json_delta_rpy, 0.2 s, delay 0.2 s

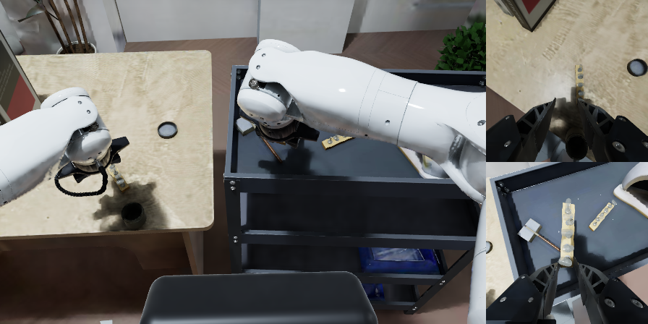R 522 -82 176, 31 -16 -94, -42 -91 2, 21. L 500 307 98, 29 19 -94, 56 -83 0, 34. Camera 4 12 832, 58 -2 -82, -2 -100 1

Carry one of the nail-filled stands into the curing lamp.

{"right": {"position": {"x": -1.8, "y": -34.8, "z": -4.5}, "rotation": {"roll": 0.0, "pitch": -0.1, "yaw": -10.2}, "grip": 0.00}, "left": {"position": {"x": 0.6, "y": -2.4, "z": -14.0}, "grip": 0.44}}
